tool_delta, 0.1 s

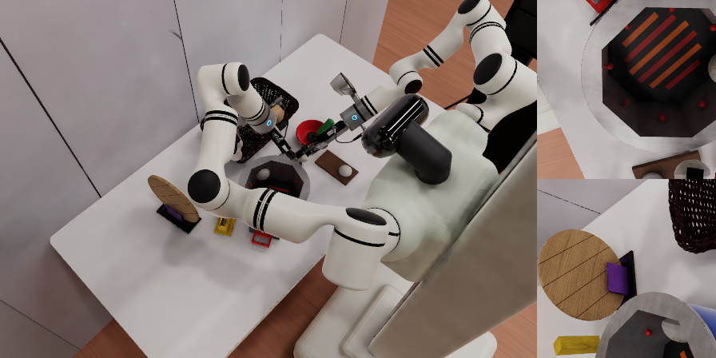R 93 1030 717, -78 54 -31, 38 81 45, 40. L 41 910 656, 37 91 19, -47 1 88, 52. Camera 1202, 0 85 53, 100 0 0

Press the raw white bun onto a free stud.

R498462515521507511460 L500500500500500500501
